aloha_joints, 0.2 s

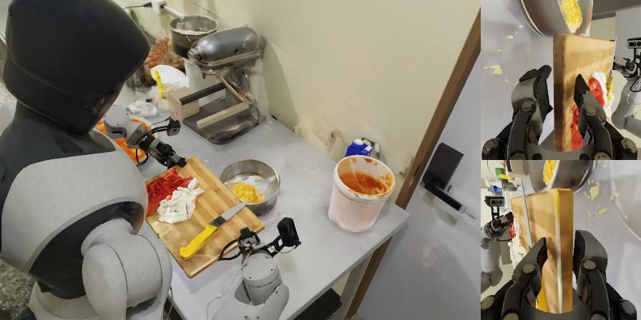R joints -104 -49 100 -127 11 18 55, 339 -158 142, 44 78 -45, 2 -51 -86, 30. L joints 106 -35 -93 -122 -22 5 -41, 346 179 142, 45 -78 -44, -4 -51 86, 25. Camera -80 -634 1010, 46 56 -68, 78 -62 2
[1.851, -0.605, -1.625, -2.124, -0.390, 0.090, -0.715, 0.21, -1.808, -0.851, 1.741, -2.216, 0.186, 0.320, 0.960, 0.25]

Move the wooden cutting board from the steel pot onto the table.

[1.950, -0.632, -1.631, -2.138, -0.339, 0.025, -0.680, 0.00, -1.899, -0.874, 1.756, -2.222, 0.153, 0.228, 0.940, 0.00]
